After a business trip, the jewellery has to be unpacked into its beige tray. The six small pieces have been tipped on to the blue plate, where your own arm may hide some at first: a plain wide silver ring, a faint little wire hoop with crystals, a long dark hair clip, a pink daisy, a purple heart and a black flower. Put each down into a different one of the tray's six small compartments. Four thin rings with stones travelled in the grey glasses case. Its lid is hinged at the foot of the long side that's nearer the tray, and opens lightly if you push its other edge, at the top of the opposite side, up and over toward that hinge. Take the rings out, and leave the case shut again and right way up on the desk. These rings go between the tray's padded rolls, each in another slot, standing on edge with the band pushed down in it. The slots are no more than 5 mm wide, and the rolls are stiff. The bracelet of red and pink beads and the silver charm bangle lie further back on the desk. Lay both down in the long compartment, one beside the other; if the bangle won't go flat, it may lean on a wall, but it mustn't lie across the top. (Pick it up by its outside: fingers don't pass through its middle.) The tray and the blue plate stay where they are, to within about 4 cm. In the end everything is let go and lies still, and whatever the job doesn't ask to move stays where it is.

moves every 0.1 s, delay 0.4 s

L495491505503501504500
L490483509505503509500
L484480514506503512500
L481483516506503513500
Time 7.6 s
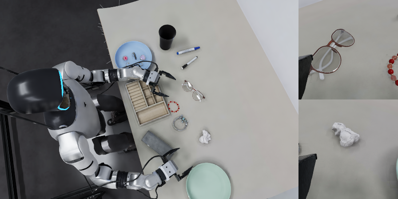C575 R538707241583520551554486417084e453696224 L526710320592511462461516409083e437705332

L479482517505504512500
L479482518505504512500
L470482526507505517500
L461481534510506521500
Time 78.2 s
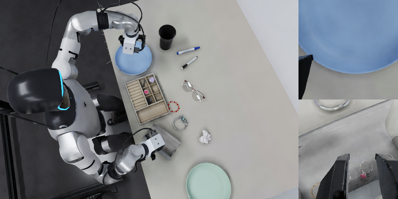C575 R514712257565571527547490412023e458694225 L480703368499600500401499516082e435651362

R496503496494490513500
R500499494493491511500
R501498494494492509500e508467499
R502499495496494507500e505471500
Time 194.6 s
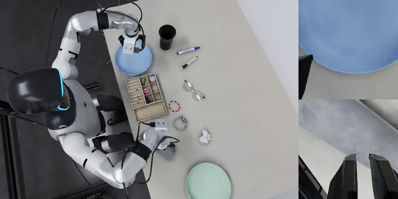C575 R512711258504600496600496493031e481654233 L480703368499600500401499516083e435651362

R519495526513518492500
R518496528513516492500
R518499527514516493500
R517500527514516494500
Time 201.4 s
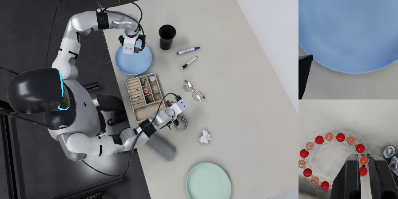C575 R534723294544584531559499419009e481678257 L480703368499600500401499516083e435651362

R468481512497459493492
R466484511497458494492
R466487511498458495492
R466490509498458497492
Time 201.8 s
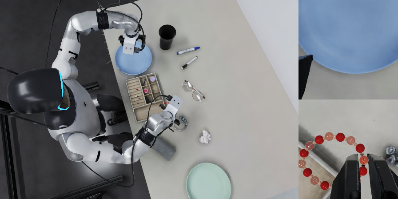C575 R527715294535583543585491449009e482675246 L480703368499600500401499516083e435651362

R467492508499457499492
R468494507500457500492
R469498506502458503492
R471500504503459506492
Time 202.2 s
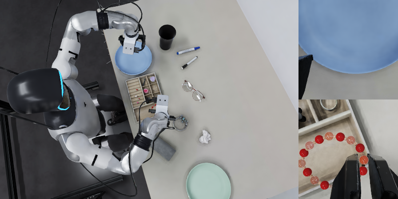C575 R515714295513586550599488495009e482670239 L480703368499600500401499516083e435651362

R477500504504465507492
R483501503504471507492
R492499502504481504492
R497498502504488502492
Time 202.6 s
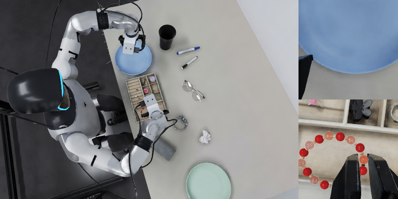C575 R500716297477586546587497549009e482669239 L480703368499600500401499516083e435651362

R501496502504494500492
R502494503504497499492
R503493503504499499492
R503493504504499498492
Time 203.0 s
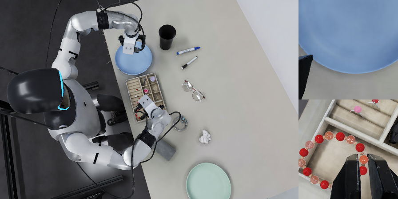C575 R494718297460583539572503569009e483671243 L480703368499600500401499516083e435651362

R503492504504499498492
R503492505503499498492
R503492504503499499492
R503494503
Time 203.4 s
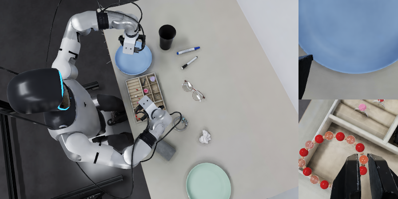C575 R494719296457582538570503571009e483672244 L480703368499600500401499516083e435651362

R502496503
R501498502
R500499502
hold
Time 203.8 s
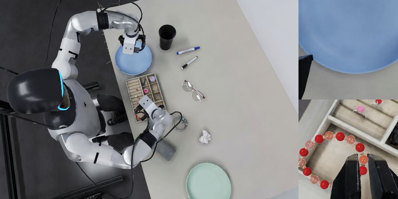C575 R494718297458582539570501572009e483672244 L480703368499600500401499516083e435651362

hold
hold
hold
R500505501
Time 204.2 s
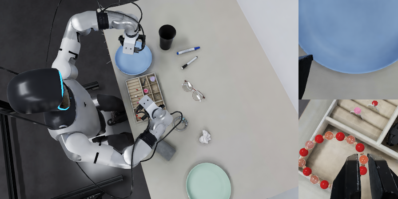C575 R495717297458581540570500572009e483672244 L480703368499600500401499516083e435651362

R499510502500499500492
R500514501
R500516498
R500516497
R499516496
R499515497
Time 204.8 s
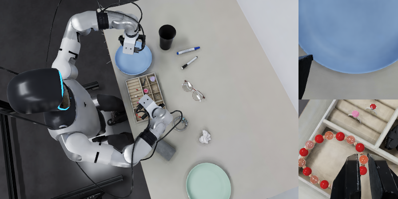C575 R494718298457581541569500572008e483672245 L480703368499600500401499516083e435651362

R499514496
R499512497e501499502
R499511496e501498501
R498508497
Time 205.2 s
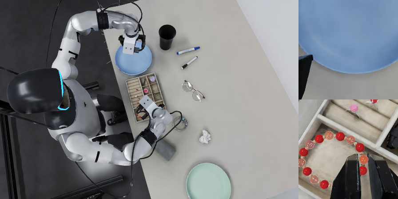C575 R495722299458581541569500572008e483674247 L480703368499600500401499516083e435651362

R499506497
R499504498499500500514
R499503499499500500507
R499503499
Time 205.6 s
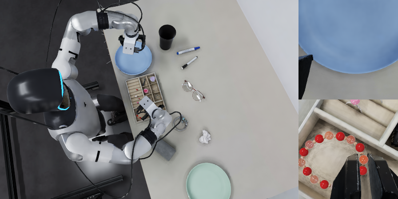C575 R495725298458581540569500573008e483675248 L480703368499600500401499516083e435651362

R499503498
R499502498
R500502499
hold
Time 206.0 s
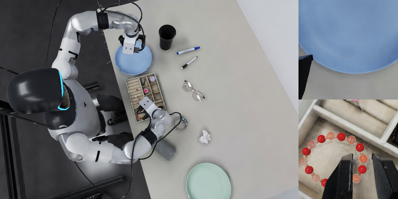C575 R495726298458581540569500572016e483675248 L480703368499600500401499516083e435651362

hold
hold
hold
hold
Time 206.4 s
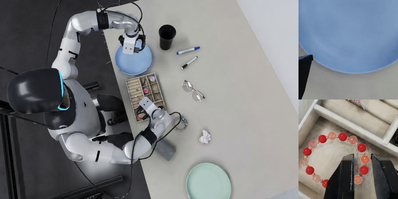C575 R494726298458581540569500572015e483675248 L480703368499600500401499516083e435651362

R499487500
R499474500
R501471500499503498540
R503476501498506495540
R504481501497508493540
R504482501497509493535
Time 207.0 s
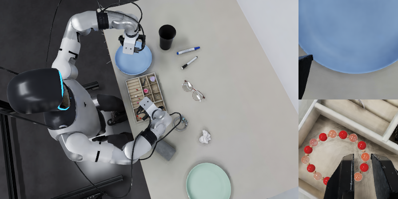C575 R495724297458582539569501572015e483674247 L480703368499600500401499516083e435651362

R513475496495518490522
R522467492493526486508
R532469488492533486500
R536476485493536489500
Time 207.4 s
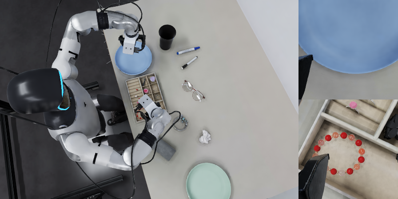C575 R496716297467586539575499566074e484666242 L480703368499600500401499516083e435651362

R542486481496540492500
R546491479498543493500
R547499479502547495500
R548504478505549497500
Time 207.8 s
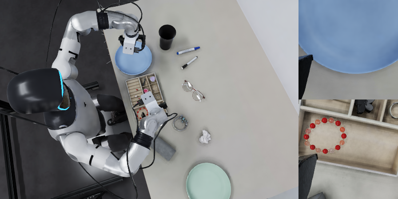C575 R506707293495593536592491537082e483659239 L480703368499600500401499516083e435651362

R544512479508552501500
R543516479511554503500
R534517482512548504500
R528516483512542504500
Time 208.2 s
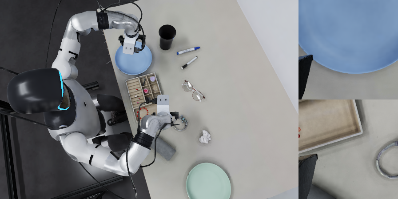C575 R519706287516593533599486492082e484659240 L480703368499600500401499516083e435651362

R517511489509529503500
R511507493506519502500
R505502496502509501500
R503500498501503500500
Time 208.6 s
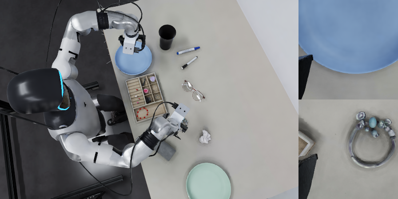C575 R533714280532590529573495432082e484667246 L480703368499600500401499516083e435651362

hold
R501498500
R501498499
R501498499
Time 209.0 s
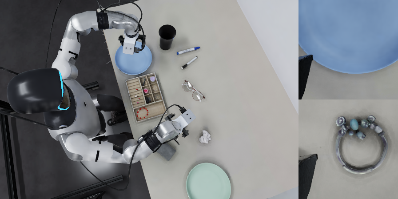C575 R535717278535590527561501421082e484670248 L480703368499600500401499516083e435651362

R501499499
hold
hold
R503507501
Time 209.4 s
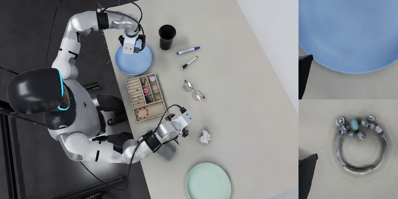C575 R535716278535589528561501421082e484670248 L480703368499600500401499516083e435651362

R506515502
R508521501
R509522502
R507518501
R505514499
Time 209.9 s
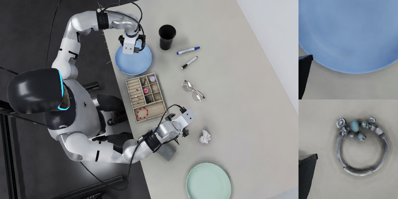C575 R536718279535589528561501421082e484670249 L480703368499600500401499516083e435651362

R503509498
R501509499
R500508499
R500507499
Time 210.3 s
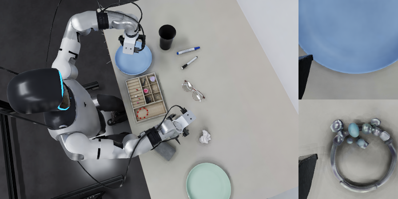C575 R538725280535589528561501421082e484672253 L480703368499600500401499516083e435651362

R499506499
R499505499
R499504500498499500492
R499503500498499500492
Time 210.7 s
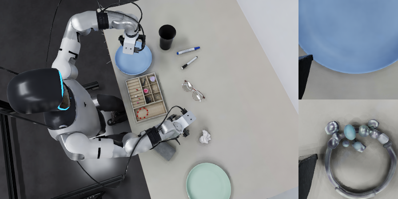C575 R538727280535589529561501421082e484672254 L480703368499600500401499516083e435651362

R498503500498500501484
R497503501499499501484
R497503500499499501484
R497503501499499501484
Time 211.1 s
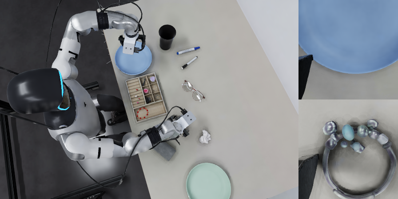C575 R539728279536589528561500420075e483673254 L480703368499600500401499516083e435651362

R498503500499500501492
R498503499499500501492
R499502499500500501492
R498502499
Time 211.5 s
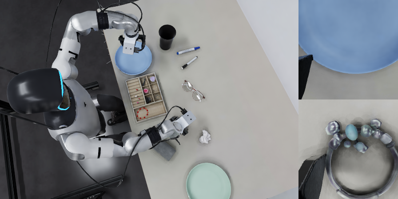C575 R539728280536589528561500421065e483673255 L480703368499600500401499516083e435651362

R498502499
R499502500
R499502499
R499502499
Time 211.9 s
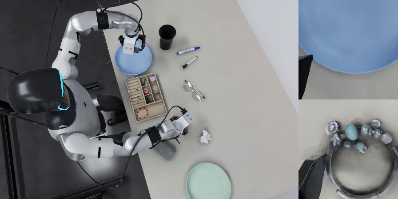C575 R539728280536589528561500421065e483672255 L480703368499600500401499516083e435651362

R499502499
R499502499
R499502499
R499502499
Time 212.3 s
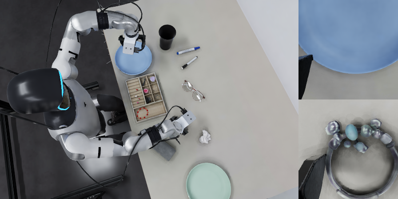C575 R539728280536589528561500421065e483672255 L480703368499600500401499516083e435651362

R499502499
R499502499
R499502499
R499498499
R499494499
R499485499
R501477500
R497470506496490498490
R492466511492480499490
R481467516487468499490
R473471517484462500490
